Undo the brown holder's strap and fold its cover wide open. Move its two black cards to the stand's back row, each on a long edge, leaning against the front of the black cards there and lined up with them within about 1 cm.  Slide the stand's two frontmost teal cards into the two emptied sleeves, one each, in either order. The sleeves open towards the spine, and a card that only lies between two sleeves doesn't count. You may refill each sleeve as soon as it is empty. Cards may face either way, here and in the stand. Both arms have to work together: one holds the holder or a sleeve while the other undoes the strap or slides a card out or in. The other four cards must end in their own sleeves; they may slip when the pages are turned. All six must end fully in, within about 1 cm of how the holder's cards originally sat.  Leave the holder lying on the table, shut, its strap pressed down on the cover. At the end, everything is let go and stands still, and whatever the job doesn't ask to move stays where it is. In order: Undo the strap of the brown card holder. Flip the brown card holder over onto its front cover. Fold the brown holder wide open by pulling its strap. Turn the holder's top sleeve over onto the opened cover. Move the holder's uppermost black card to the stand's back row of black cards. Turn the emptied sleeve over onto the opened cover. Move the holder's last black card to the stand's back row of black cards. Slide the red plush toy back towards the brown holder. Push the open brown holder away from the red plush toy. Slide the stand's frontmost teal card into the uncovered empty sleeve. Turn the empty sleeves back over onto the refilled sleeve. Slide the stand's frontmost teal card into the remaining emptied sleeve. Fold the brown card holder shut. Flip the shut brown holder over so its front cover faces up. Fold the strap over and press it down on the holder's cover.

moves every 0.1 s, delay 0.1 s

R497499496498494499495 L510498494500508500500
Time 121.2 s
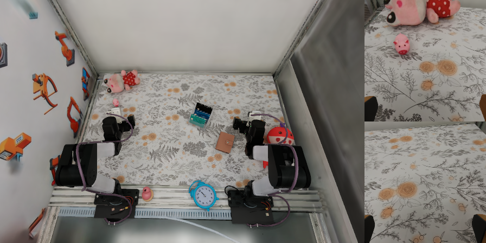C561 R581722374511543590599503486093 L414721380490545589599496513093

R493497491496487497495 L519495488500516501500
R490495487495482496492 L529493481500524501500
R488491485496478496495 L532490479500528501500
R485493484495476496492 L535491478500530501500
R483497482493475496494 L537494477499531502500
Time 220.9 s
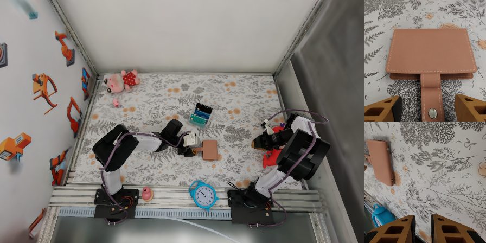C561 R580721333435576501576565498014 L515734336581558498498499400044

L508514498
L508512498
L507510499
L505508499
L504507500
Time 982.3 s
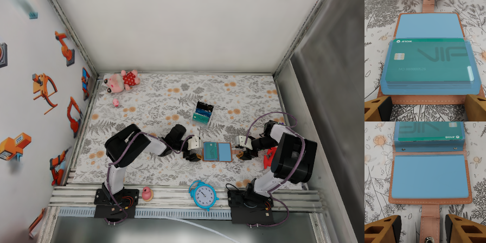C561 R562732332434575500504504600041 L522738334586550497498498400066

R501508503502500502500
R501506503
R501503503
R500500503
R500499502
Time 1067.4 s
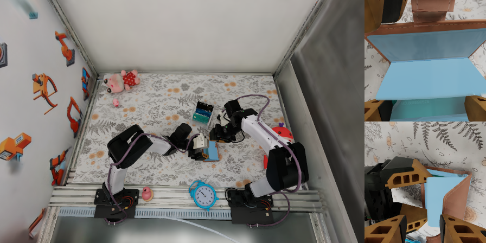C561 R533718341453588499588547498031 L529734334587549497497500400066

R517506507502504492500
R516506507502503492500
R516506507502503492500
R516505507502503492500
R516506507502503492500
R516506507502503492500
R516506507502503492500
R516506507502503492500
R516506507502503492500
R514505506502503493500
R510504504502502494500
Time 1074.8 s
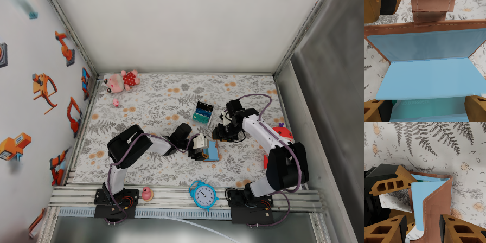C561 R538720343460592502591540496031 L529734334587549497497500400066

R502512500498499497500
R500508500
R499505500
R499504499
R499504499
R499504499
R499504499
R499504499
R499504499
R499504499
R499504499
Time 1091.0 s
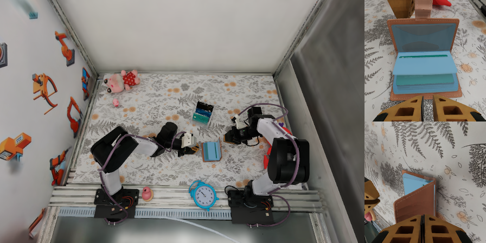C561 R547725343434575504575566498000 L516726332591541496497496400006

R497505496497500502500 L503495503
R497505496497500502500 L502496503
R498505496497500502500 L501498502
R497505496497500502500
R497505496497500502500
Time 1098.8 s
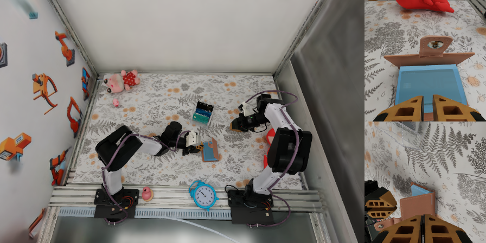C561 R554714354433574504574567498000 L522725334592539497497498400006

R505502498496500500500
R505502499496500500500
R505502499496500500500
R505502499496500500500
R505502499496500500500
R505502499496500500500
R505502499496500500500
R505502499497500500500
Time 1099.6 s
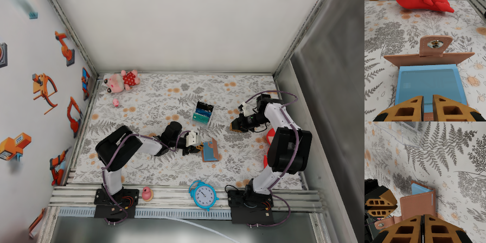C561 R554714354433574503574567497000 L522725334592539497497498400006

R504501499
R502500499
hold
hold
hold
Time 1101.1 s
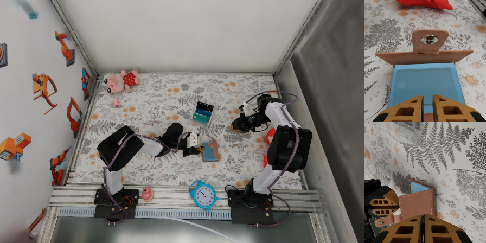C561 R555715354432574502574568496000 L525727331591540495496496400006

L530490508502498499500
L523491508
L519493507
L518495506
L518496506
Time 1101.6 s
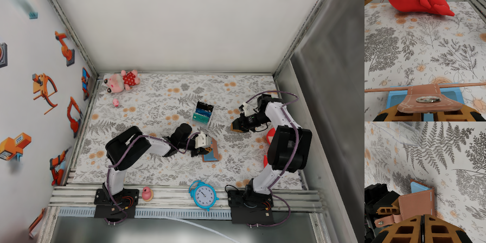C561 R555715354432574502574568496000 L533726332592539496497498400006

L518497505499499502500
L518497504
L518498504
L517498503
L517499503499499503500
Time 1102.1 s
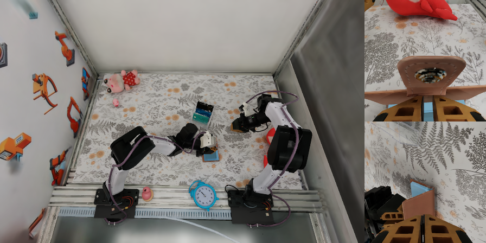C561 R555715354433574502574567496000 L540726332592539496496499400006

L512499503499498502500
L512498504
L511499504499499502500
L512498505
L513496504
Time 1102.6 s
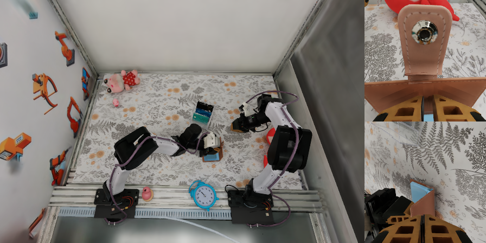C561 R555715354433574502574567496000 L543727332591541496497498400006

L513497503
L513498502500499502500
L510498502
L507498503
L505497504
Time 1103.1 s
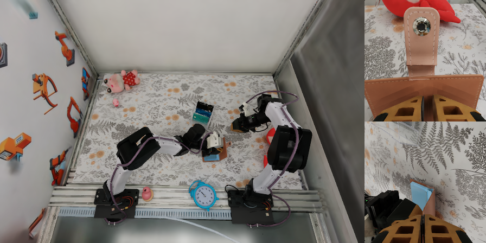C561 R555715354433574502574567496000 L546727332591541497497499400006

L505497504
L505497504
L505497504
L504497504
L504496504
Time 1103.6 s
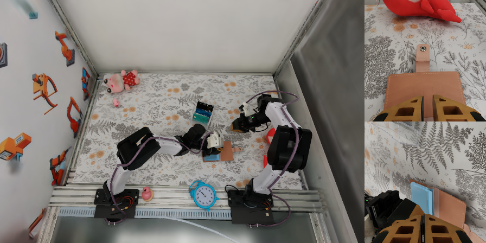C561 R555715354433574502574567496000 L546727332591542497497499400006

L504496504
L505496504
L505496503
L505496504
L504496504
L504496504
L497496504499499502513
L489496504499499503513
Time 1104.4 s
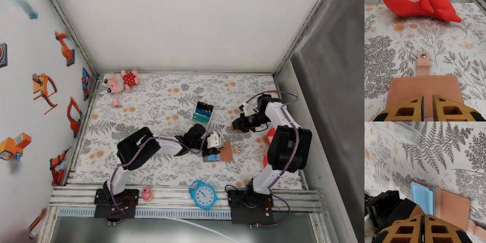C561 R555715354433574502574567496000 L546727332591542497497499400012

L481496504499499504520
L475495502500500504513
L472489503501500503520
L474482504502501502514
L478482502503502501513
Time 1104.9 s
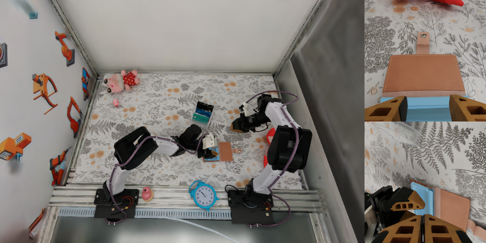C561 R555715354433574502574567496000 L538731333588548498500496400044

L481487500502503501506
L482492498502503501509
L483495498501504501506
L484493498502503501508
L487489499502503500506
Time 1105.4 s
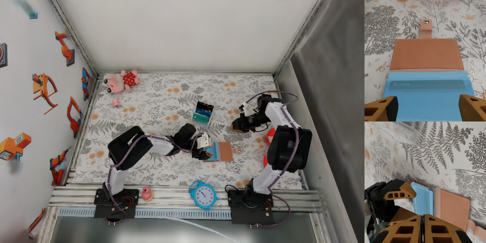C561 R555715354433574502574567496000 L531733333586551498501496400057

L488487499502503499500
L489488499502503499506
L489490499501503500506
L489491499501503500500
L490491499501503500500
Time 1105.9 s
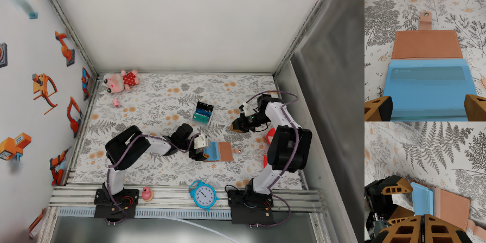C561 R555715354433574502574567496000 L528733333586552498500497400065

L491491499
L494490498
L495490498
L495490497
L495490497
L495490497
L495490498
L496490498
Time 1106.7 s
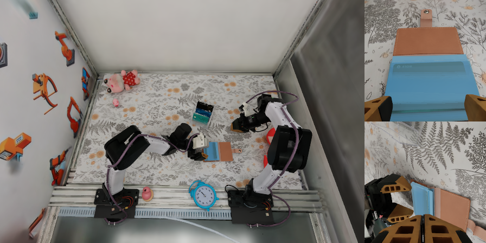C561 R555715354433574502574567496000 L527733333585552498499497400065

L497490498
L498490498
L499490499
L499490499
L499490499
L499490499
L499490499
L499490499
L499490499
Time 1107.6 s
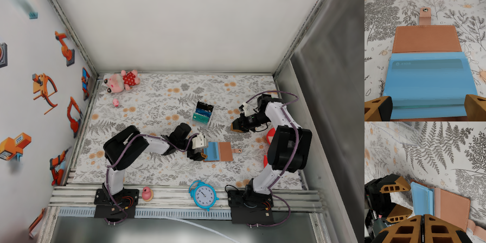C561 R555715354433574502574567496000 L526733333585553497499497400065

L499491500
L500494500
L500498500
hold
hold
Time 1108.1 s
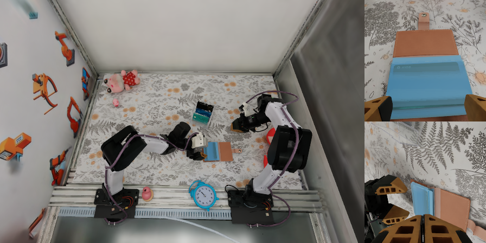C561 R555715354433574502574567496000 L526731333586552497498497400065

hold
R496500501503495495514 L498497501
R493499501507490490506 L495496501
R490499502510485486500 L492494502
R486497503512482484500 L491494501
R487495504514481483500 L490496500
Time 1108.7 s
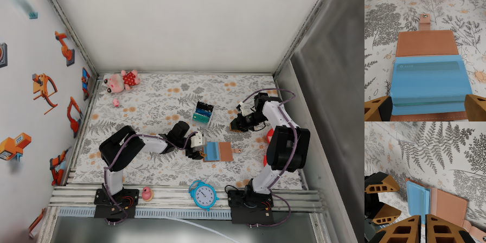C561 R553716354440580497580560506003 L524729334586551497498498400065

R489494506516482483500 L490497499
R490493506517482482500 L490498498
R491490508518482482500 L490497499
R491488510520481482505 L490497499
R491487511520481483505 L490497499
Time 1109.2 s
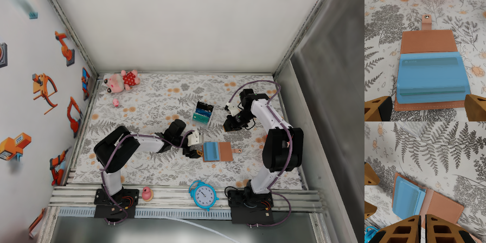C561 R547716354459591494586541531003 L521727335586551497498498400065

R491488511520481483505 L490498498
R490487512520482483500 L490498498
R490487513520482483500 L490498498
R490486514521482483500 L490497499
R491485514521482483500 L489498498
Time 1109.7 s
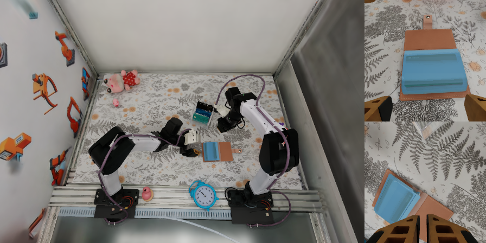C561 R542716354479598498581518556006 L517725335586551498498498400065

R490484515521482484500 L489498498
R490483516521482484505 L489499498
R489482516521481484505 L490498498
R489482516522481484500 L490498498
R489482516522482484500 L490499497
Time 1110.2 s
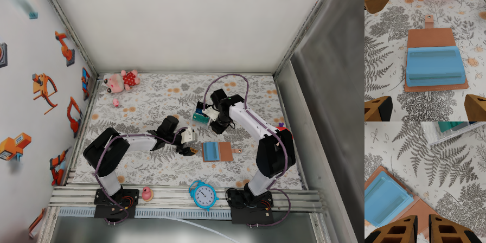C561 R538715355498600508566495575010 L513722336586551498498499400065

R489481517522482485500 L490499497
R489481516521482485500 L490499497
R489482515521482485500 L490499498
R488482515521482485500 L489499498
R487486521514487491500 L481499506499500498500
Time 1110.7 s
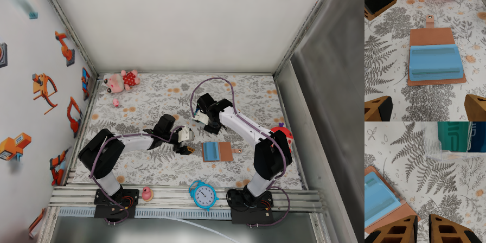C561 R533713357513596525542472586010 L510720337586551498498499400065

R487490526506493496500 L472499515499498495500
R488492527502497500500 L473499516499498494500
R487498526497499501500 L473497518500499492500
R490503521493499502500 L475493518501500490500
R490503516492499503500 L479493517502501490500
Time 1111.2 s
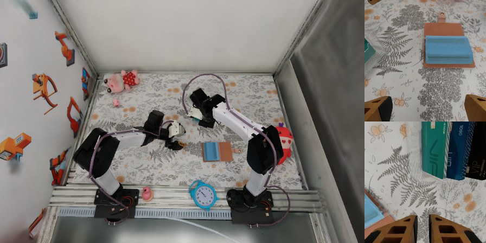C561 R527711368513595528537469588010 L498720345589545502504496400065

R488504515491499504500 L477494519502500490500
R487504514489499504500 L476495519502501490500
R487504513490499504500 L478499518501501491500
R487506513489499504500 L477501520501500491500
R488507511487499504500 L477500522501501490500
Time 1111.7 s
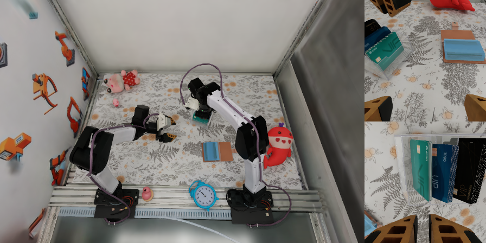C561 R523713376508598518538480590010 L486716354593535507509497400065

R488505510488499504500 L480498522502501490500
R493509504489499503500 L487503529502501493500
R498512497489498502500 L496508535502503495500
R499513497490498502500 L499513538502503497500
R498513499492499503500 L498515534
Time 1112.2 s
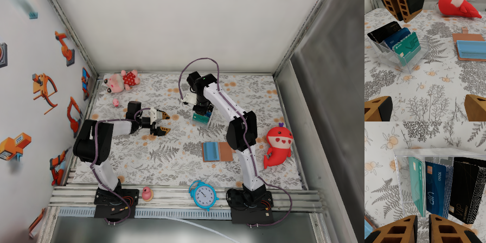C561 R520715381504600507538492592010 L480717367596528509510499400065

R498511500493499503500 L497516525498502499500
R497508499495499502500 L499514515497502500500
R496506500496499502500 L499515512496502500500
R497506499496499502500 L499515510495502500500
R498507499496499502500 L499516512495501500500
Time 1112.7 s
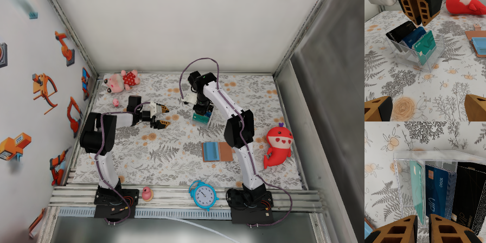C561 R520718382502600502538497592010 L479719375596527509509502400065

R498507499496500501500 L499516510495501500500
R498507499497500501500 L500515509495501499500
R498506500497500501500 L500515509495501499500
R498506499497500501500 L500515509495501499500
R498506500497499501500 L499515509495501500500
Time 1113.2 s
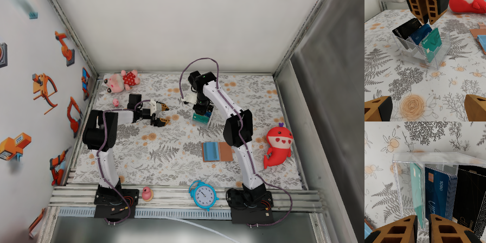C561 R520719383502600501539499592010 L479721379596527509509502400065

R498506499497499501500 L500514506495501500500
R499505498 L500513503495501500500
R499504498 L501513500495501500500
R499504498 L501513500495501500500
R499504498 L501513500495501500500
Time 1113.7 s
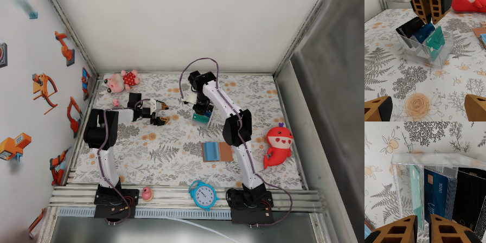C561 R520719383501600500538500592010 L479721380596527509509502400065

R498504498 L501512501495501499500
R498504498 L501512501495501499500
R498504498 L501512501495501499500
R498504498 L501512501495501500500
R498504498 L501512501495501500500
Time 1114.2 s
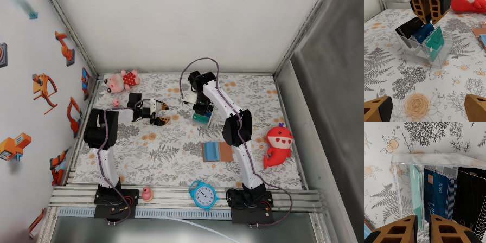C561 R520719383501600500538500592010 L479721380596527509509502400065

R498504498 L501513501495501500500
R499503498 L501513501495501500500
R499502499 L501513501495501500500
L501512502495501500500
L501513502495500499500
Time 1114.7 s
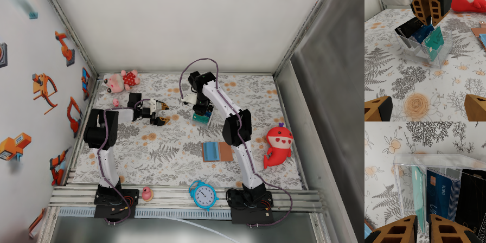C561 R519720382501600498538502593010 L479721380596527509508502400065

L501513501495500499500
L501513501495500499500
L501513501495500499500
L501513501495501499500
L501513501495500499500
L501513501495500500500
L501513501495500500500
L501513501495500500500
L501513501495500500500
L501513501495500500500
L501511501496500500500
L501506502
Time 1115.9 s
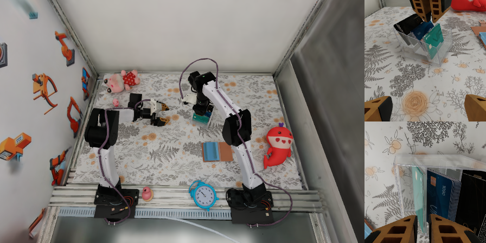C561 R519720382501600498538502593010 L479724380596528508508499400065

L501500502
L501498502
hold
hold
R500503500500500500505
R500505500500500500505
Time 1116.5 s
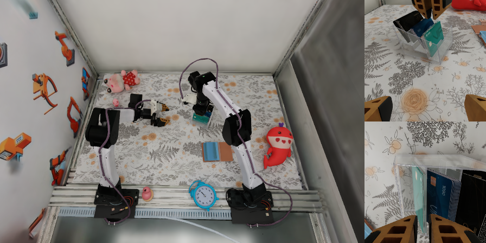C561 R519720382501600498538502593012 L479724380596528508508499400065

R500508500
R500510500
R500511500
R499510502
R499508503
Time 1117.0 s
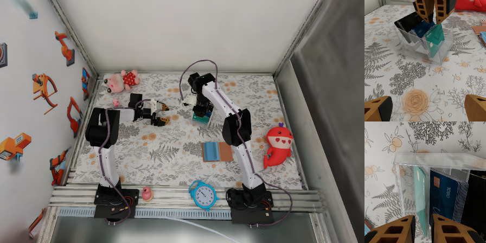C561 R520723381502600496538503593014 L479724380596528508509498400065

R498507504503500502500
R498504504503500502500
R498501504503501502500
R498496504503500502500
R498496503503500502500
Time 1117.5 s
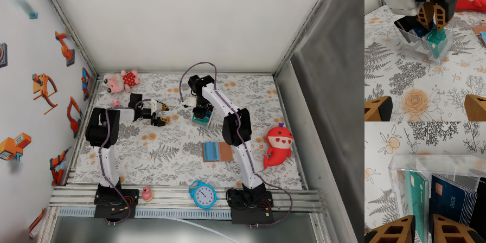C561 R520726381502600495538504593014 L479724380596528508509498400065

R499496503503500501500
R499496503503500501500
R499496503503501501500
R499496503503500501500
R499496503503500501500
R499496503503500501500
R499496503503500501500
R499496503503501501500
R499496503503500501500
R500495502
R499494502
R500493501
